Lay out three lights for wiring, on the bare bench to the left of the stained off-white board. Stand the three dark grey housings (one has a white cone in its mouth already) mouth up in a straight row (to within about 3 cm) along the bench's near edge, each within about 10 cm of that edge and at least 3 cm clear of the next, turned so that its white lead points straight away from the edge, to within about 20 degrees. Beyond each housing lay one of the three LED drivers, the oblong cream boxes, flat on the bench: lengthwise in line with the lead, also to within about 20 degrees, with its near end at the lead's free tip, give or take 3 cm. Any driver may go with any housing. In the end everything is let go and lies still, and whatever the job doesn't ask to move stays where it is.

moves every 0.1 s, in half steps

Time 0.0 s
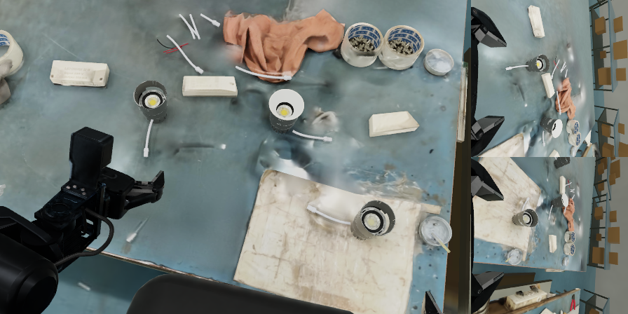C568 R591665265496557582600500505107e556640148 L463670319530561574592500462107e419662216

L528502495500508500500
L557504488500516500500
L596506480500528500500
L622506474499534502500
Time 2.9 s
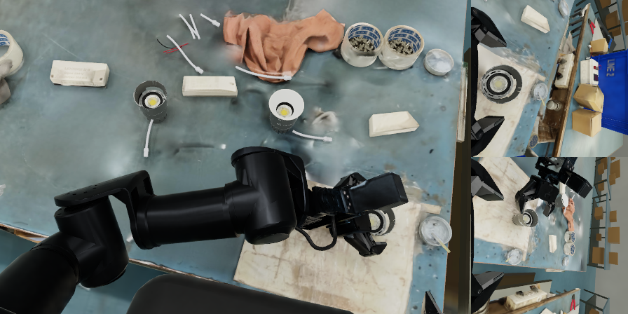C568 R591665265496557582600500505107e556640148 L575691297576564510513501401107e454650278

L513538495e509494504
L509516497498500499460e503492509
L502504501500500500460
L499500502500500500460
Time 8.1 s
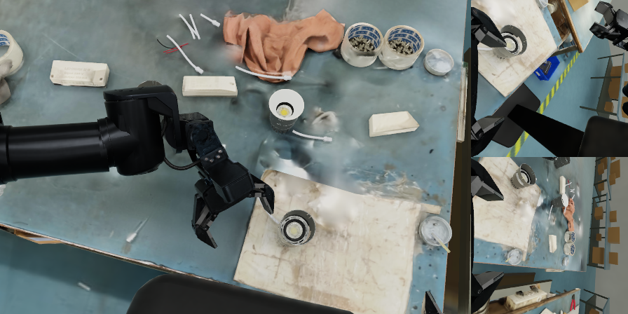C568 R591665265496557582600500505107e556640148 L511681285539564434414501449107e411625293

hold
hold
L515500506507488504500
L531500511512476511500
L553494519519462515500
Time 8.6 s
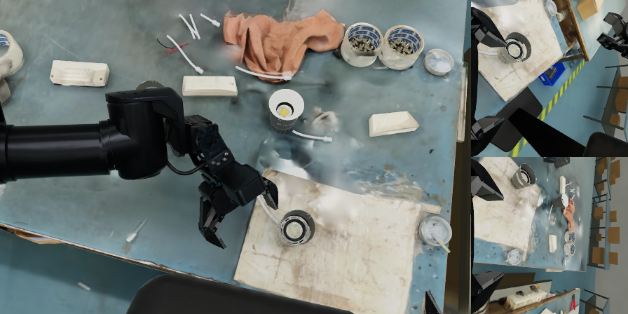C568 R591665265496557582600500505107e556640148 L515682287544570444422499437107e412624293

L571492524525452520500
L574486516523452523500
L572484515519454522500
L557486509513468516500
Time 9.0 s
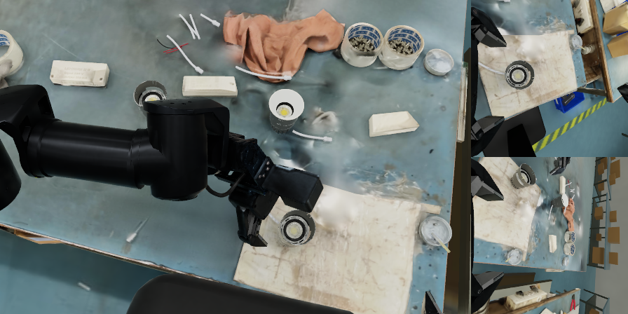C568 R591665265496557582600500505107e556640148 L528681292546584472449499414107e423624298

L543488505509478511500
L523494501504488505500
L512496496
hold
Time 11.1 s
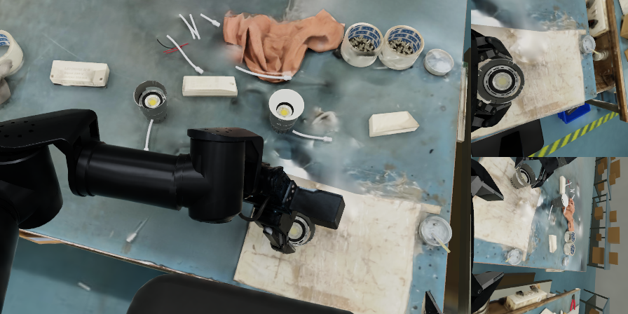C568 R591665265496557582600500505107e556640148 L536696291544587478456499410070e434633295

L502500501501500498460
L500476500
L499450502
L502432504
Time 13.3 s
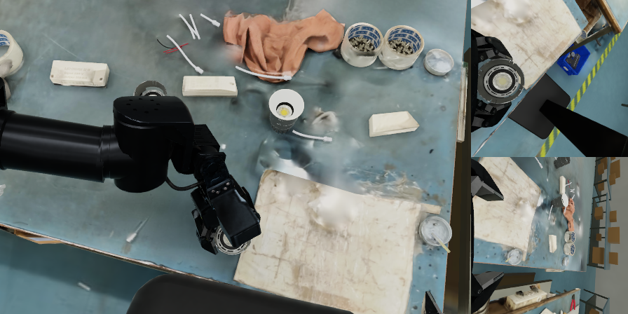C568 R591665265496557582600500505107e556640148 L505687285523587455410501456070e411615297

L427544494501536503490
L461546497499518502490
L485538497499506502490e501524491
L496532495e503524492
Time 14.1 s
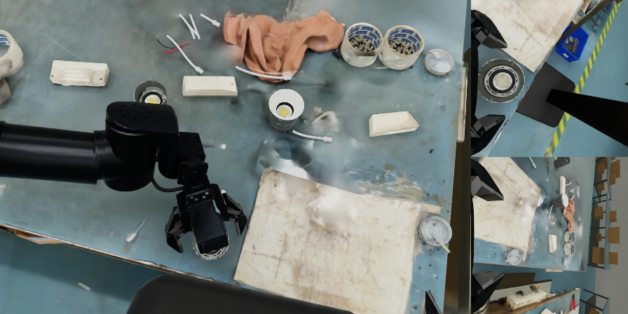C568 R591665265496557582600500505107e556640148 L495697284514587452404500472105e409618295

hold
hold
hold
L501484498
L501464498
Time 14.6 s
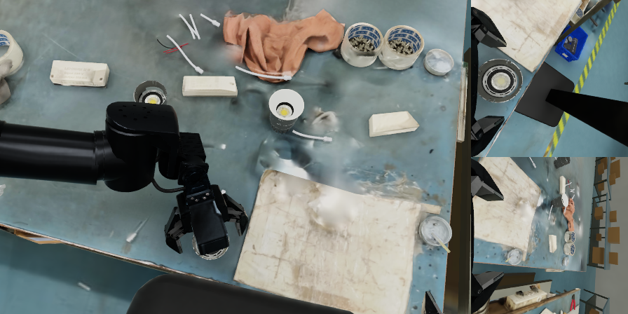C568 R591665265496557582600500505107e556640148 L495695284513587452404500473107e408618295

L510446521500490500500
L519438544500480500500
L535450577503464499500
L546466599503452499500
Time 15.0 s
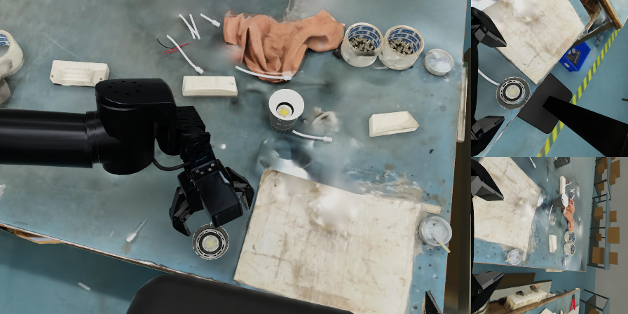C568 R591665265496557582600500505107e556640148 L499685291520586454409500459107e408614296

L551480610502446501500
L556486610502446501500
L556492610501446498500e541520511
L554494609501446498500e547524510
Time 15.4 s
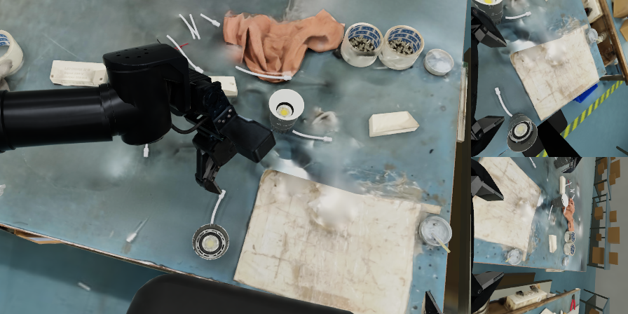C568 R591665265496557582600500505107e556640148 L511682317538587468435500424107e416615299

L555498605498446499500
L557496604498446499500
L555496607500446500500
L554496606500446500500
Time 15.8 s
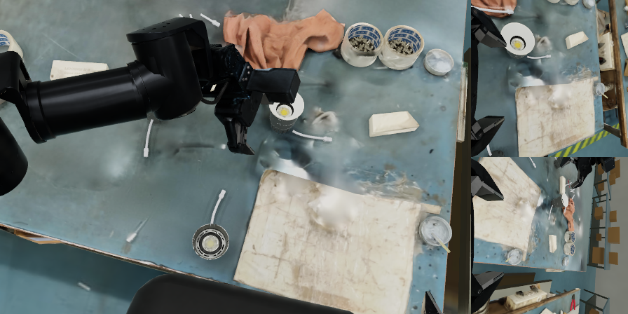C568 R591665265496557582600500505107e556640148 L522682339547587485469501405107e428618301

L552496598498450499500
L548496590498454499500
L536498568498464499500
L526496547498474499500
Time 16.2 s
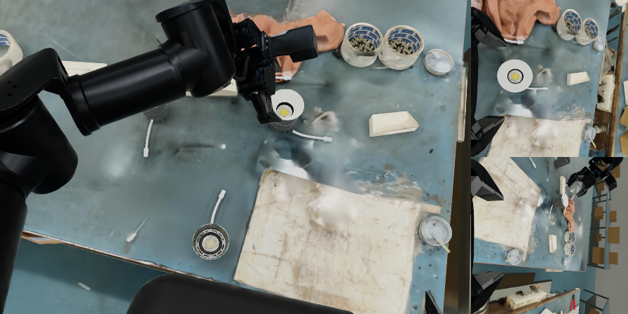C568 R591665265496557582600500505107e556640148 L530681355550587499498500400107e442619303

L512498525499488502500
L504498508
hold
hold
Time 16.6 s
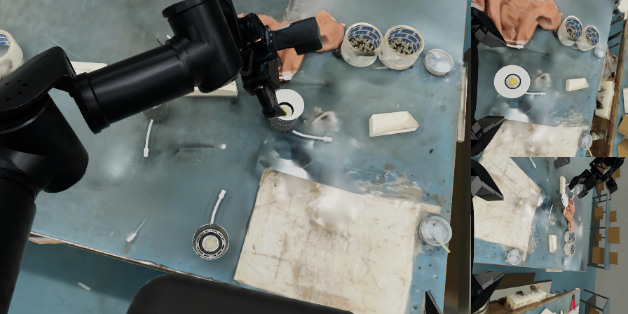C568 R591665265496557582600500505107e556640148 L531681357550587500501500400107e446618303

hold
L507530500
L517558500
L521574495
L518572495
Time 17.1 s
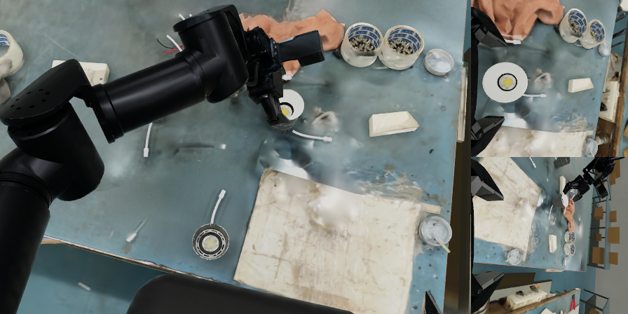C568 R591665265496557582600500505107e556640148 L534691358550587501501500400107e450621301

L511554498
L507538497
L503520499500500500460
L501508498500500500460
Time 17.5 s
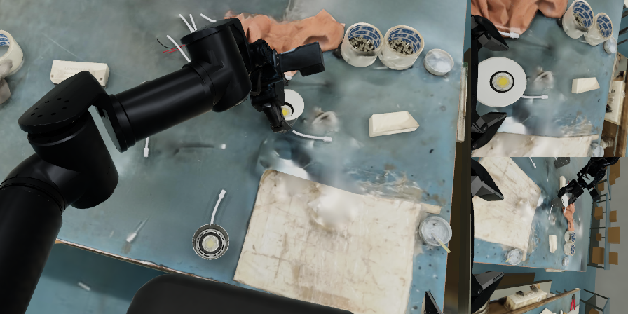C568 R591665265496557582600500505107e556640148 L536697358549587500501500400099e454624299

L498502499500500500460
L499502497500500500460
L498502499500500500460
L497502501500500500460
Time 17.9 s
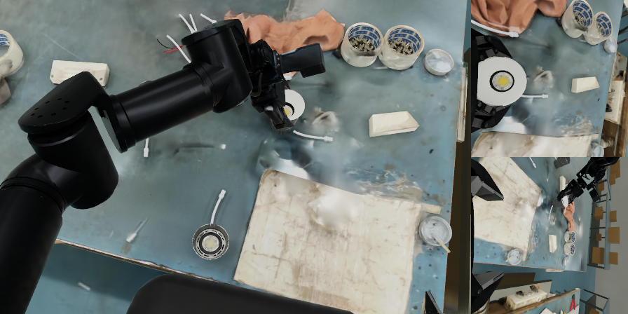C568 R591665265496557582600500505107e556640148 L536697357550587500500500400072e454624299

L497502501500500500460
L497478501
L497454501
L501434506
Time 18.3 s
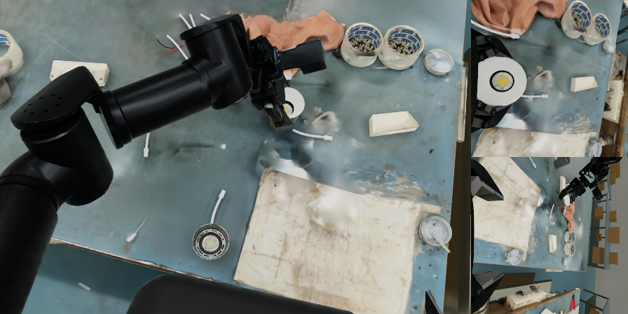C568 R591665265496557582600500505107e556640148 L535692357549587500501500400072e452622300

L503428507
L502454504
L502480504
hold
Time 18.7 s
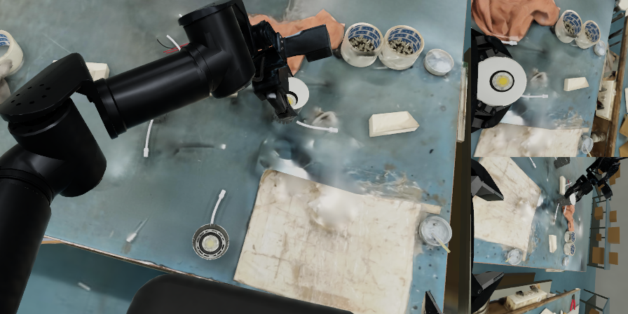C568 R591665265496557582600500505107e556640148 L536685357549587500500500400072e450620302

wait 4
L476500489500488500490
L455500477500480500490
L423502457498468499490
L406502443499458497490
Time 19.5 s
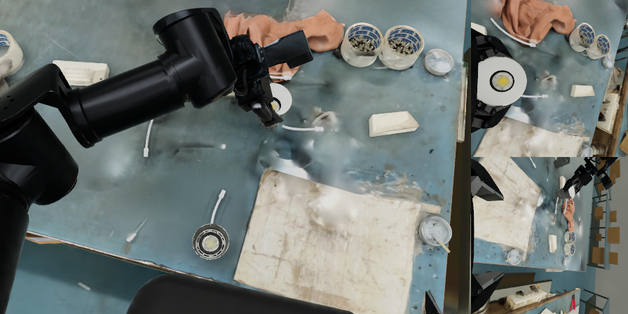C568 R591665265496557582600500505107e556640148 L524685352548587511520501402072e438626299

L394504435499456497490
L393504433498456496490
L405504441498460496490
L418504447498464496490
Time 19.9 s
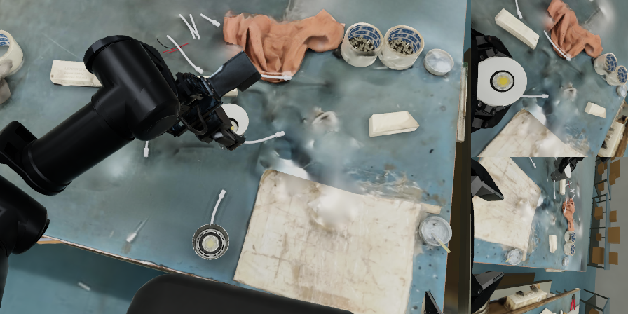C568 R591665265496557582600500505107e556640148 L503685341543587524548501412072e423641286

L423504450498464496490
L410502458500462500490
L394504450500456500490e436536420
L385508441497452501490
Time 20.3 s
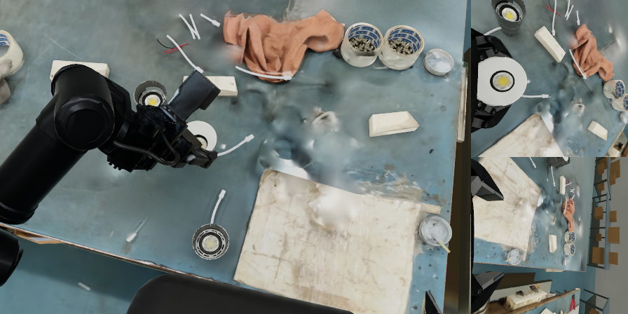C568 R591665265496557582600500505107e556640148 L486684331535586536570501429072e411647273

L380512435497450501490
L382512435497450498490e392490388
L382512432497450501490e385466384
L380514431498452503490
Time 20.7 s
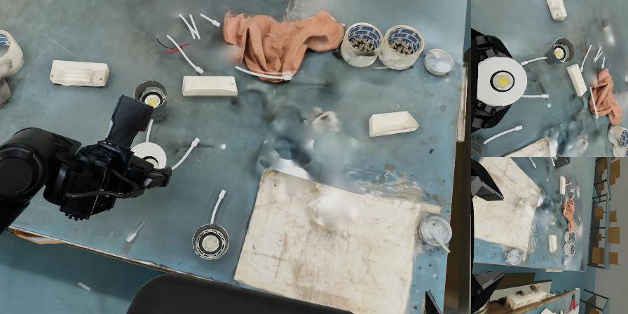C568 R591665265496557582600500505107e556640148 L463685320521586546591500459072e394647250

L386516425497454501490
L383520426496454502490
L389526432496454502490
L398534436497456501490
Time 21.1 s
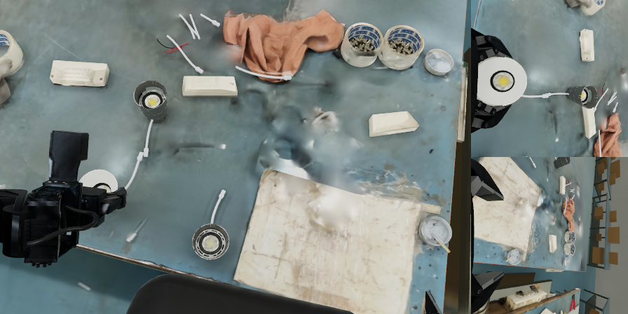C568 R591665265496557582600500505107e556640148 L441688308505586550599500490072e388644224

L433540452498472499490
L461544469497484501490
L486536485498492499490
L497528493
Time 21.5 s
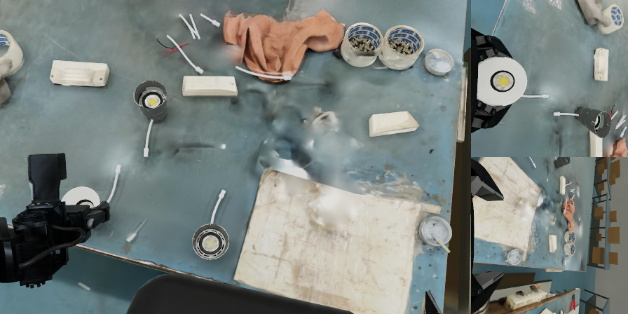C568 R591665265496557582600500505107e556640148 L433696304500587550600500500072e391644211

L502516497498500499536
L502506497500500500536
L501502498500500500531
L502500497500500500513
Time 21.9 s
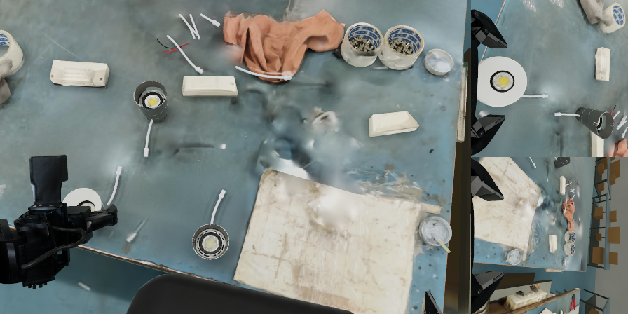C568 R591665265496557582600500505107e556640148 L433697304500586550600500500106e391644211

L501502496
hold
hold
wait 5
L500480500
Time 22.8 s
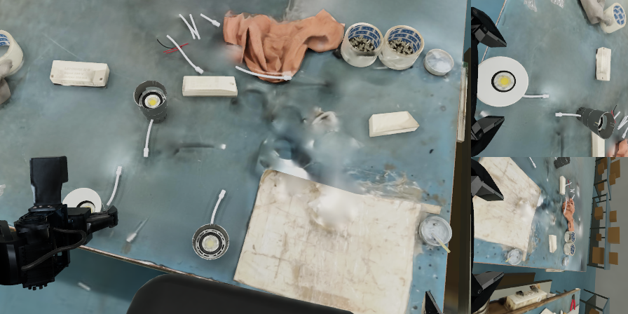C568 R591665265496557582600500505107e556640148 L434696303500587550600500500107e391644211

L500462500
L509444526500494500500
L519436547502488501500
L537448588504478501500
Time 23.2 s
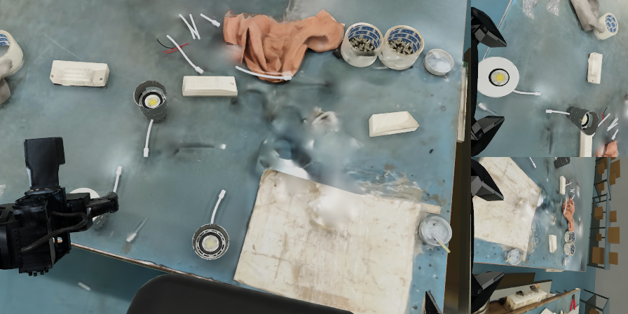C568 R591665265496557582600500505107e556640148 L436686308495587549600500509107e390645221

L552466608502470501500
L562476612501472498500e493492660
L562482608502476497500e450426674
L544490592502478504500
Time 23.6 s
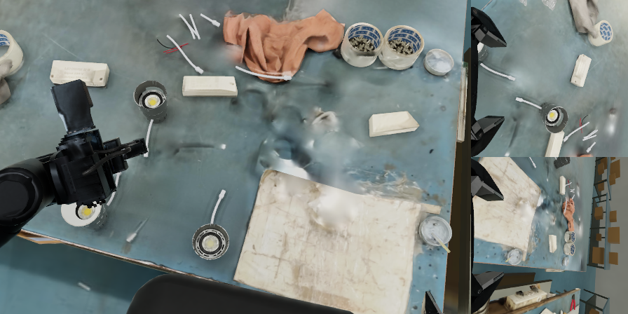C568 R591665265496557582600500505107e556640148 L447683329487587547595498531107e390642250

L538494586501480506500
L542492591501478506500
L543488601504474505500
L544484610504472505500
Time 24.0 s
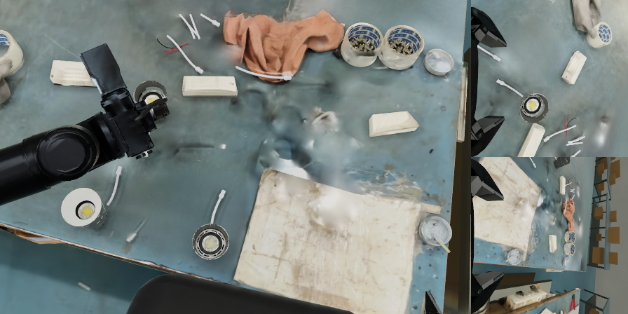C568 R591665265496557582600500505107e556640148 L456683345478588542588500547107e394629277

L546482613502472504500
L538482591505478503500
L527486564503484502500
L513494528502492501500
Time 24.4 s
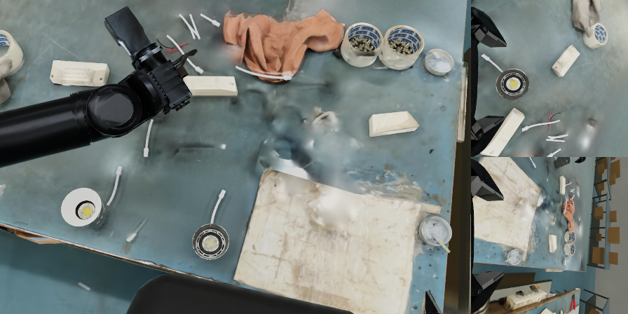C568 R591665265496557582600500505107e556640148 L463681361471587540581500559107e407623291

L502494511
hold
hold
hold
L494528508499502502500
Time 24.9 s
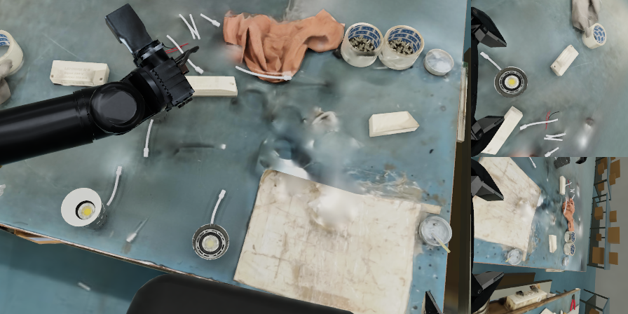C568 R591665265496557582600500505107e556640148 L463682362471586541580499559107e408623292

L493558514
L490572510
L490572508
L491554506e508504503
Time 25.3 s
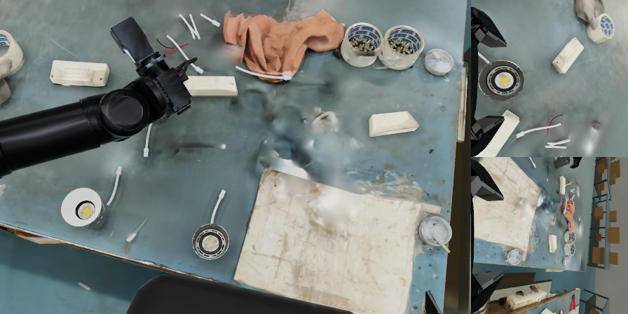C568 R591665265496557582600500505107e556640148 L461694365471587540581500559107e411626292

L493538503e506496506
L497514505500502500460
L499504502500502500460
L500500500500500500460
